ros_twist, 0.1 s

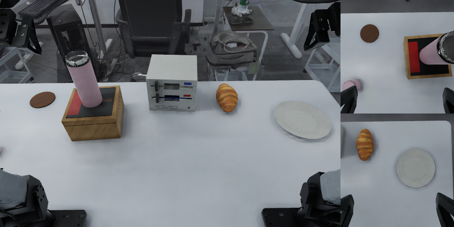R 272 -350 318, 48 1 -88, 2 -100 0, 98. L 274 352 317, 49 0 -87, -1 -100 0, 98. Camera -178 0 563, 70 1 -71, 0 -100 -2

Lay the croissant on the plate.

right_twist: {linear: {x: 0.076, y: 0.067, z: -0.074}, angular: {x: 0.08, y: 0.30, z: -0.05}}
right_gripper: {position: 0.098}
left_twist: {linear: {x: -0.005, y: -0.119, z: -0.062}, angular: {x: -0.09, y: -0.56, z: -0.21}}
left_gripper: {position: 0.098}
